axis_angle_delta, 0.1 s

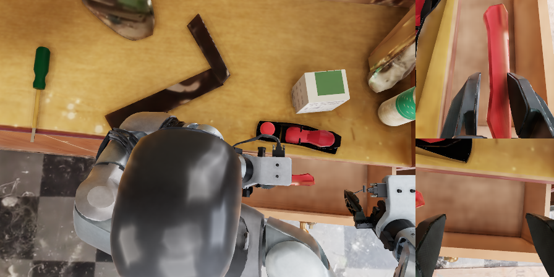R 95 -320 253, 54 6 -84, 11 -99 0, 71. L 109 -150 197, 1 -72 -70, -100 -4 3, 24. Camera 64 -13 863, 16 2 -99, 13 -99 0

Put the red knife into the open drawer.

right position: 0.0 0.0 0.0; rotation: -0.33 -0.88 -0.34 0.1; gripper: 7.0
left position: -1.5 -1.9 -3.1; rotation: 0.96 -0.26 -0.03 2.0; gripper: 0.0
